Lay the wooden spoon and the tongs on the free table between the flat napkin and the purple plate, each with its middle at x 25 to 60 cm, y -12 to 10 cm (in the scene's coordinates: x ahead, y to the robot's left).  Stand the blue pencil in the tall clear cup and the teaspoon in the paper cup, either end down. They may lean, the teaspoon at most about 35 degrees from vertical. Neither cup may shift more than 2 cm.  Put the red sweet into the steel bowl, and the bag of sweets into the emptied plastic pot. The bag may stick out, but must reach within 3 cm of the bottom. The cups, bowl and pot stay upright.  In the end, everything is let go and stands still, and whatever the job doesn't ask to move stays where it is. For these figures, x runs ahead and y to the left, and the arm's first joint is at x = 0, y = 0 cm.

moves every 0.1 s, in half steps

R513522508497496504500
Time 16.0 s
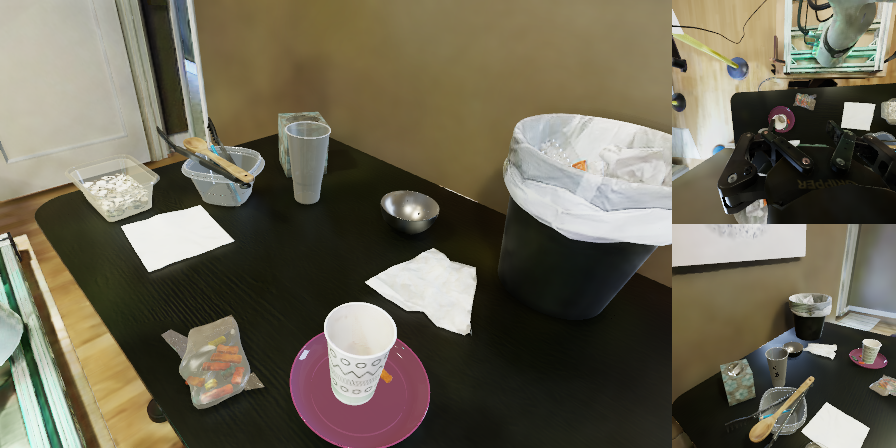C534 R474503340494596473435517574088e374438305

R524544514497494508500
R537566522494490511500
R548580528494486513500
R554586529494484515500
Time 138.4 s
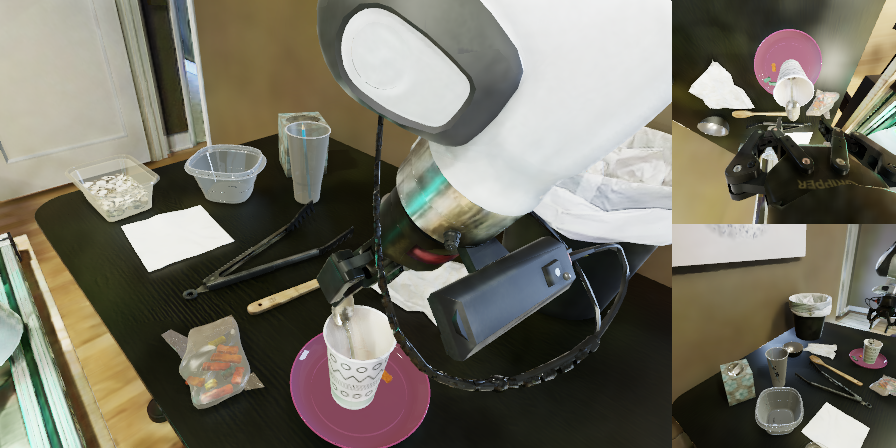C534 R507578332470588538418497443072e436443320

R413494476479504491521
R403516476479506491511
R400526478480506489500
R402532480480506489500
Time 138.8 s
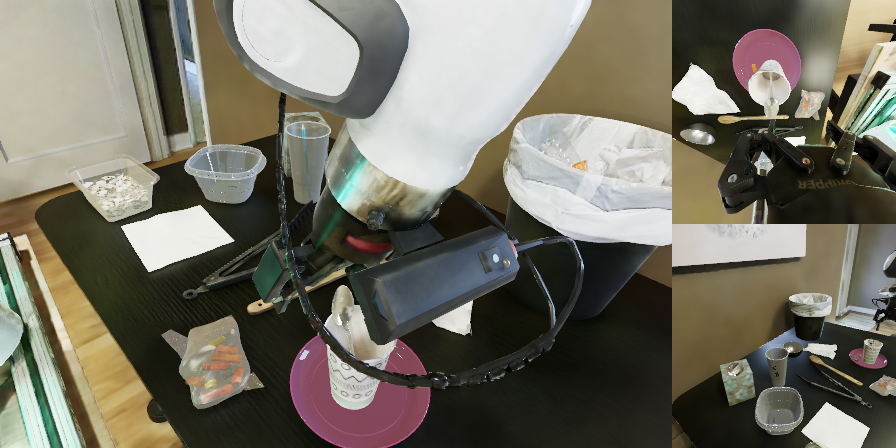C534 R496578329472591530417493445088e426438320

R406534483478506486500
R413542488478506486500
R418548495476506486500
R426558504478506486500
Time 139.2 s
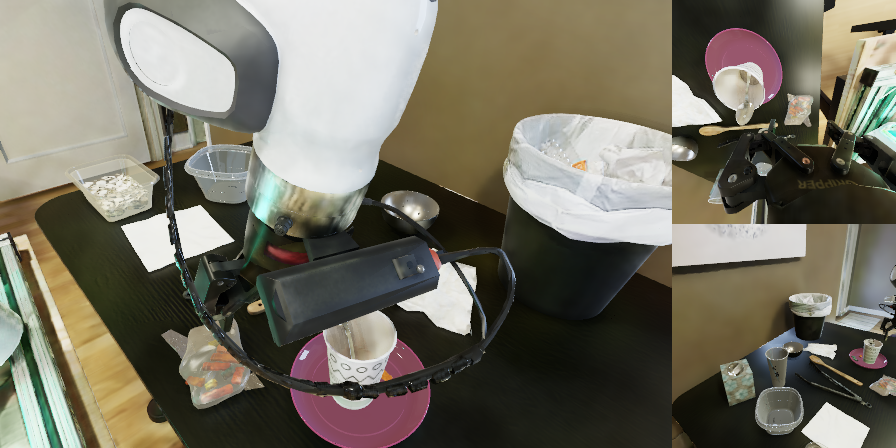C534 R482586326477595520415490448088e417435320

R435566512478504488500
R448574518478504488500
R460578522477504490500
R475562516485504492500
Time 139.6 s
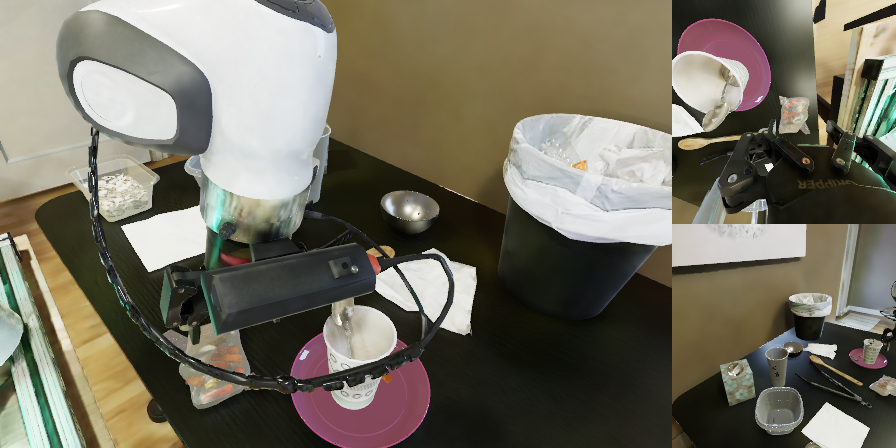C534 R474594328481598511413488451088e417435322

R483564516487504494500
R488560510487504494500
R490560511487502494500
R492552509491502494500
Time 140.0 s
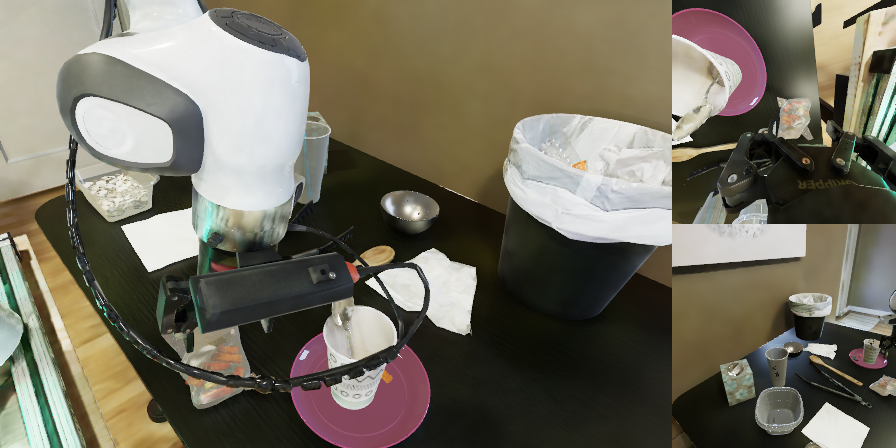C534 R471602331483598505412487454088e424438325

R492546509490502496500
R495540505492502497500
R497536506493500495500
R499532504495500495500
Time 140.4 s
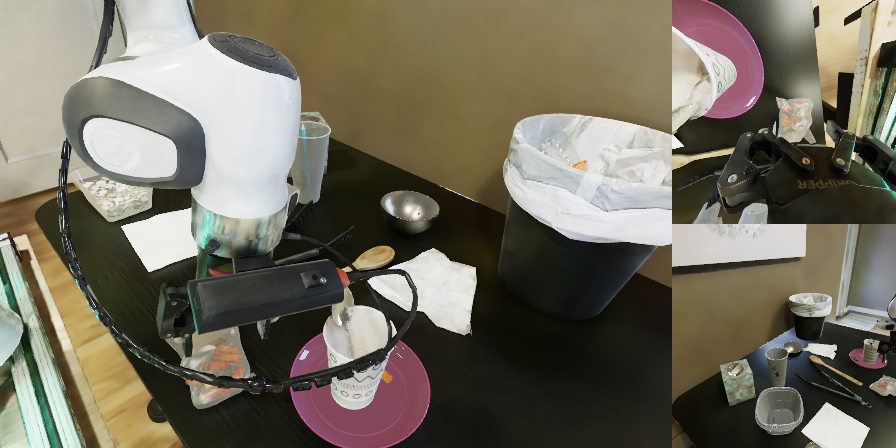C534 R470606332483599502412486455088e428439327

R497532504495500495500
R498530502495500495500
R498530502495500495500
R498526500494500497500
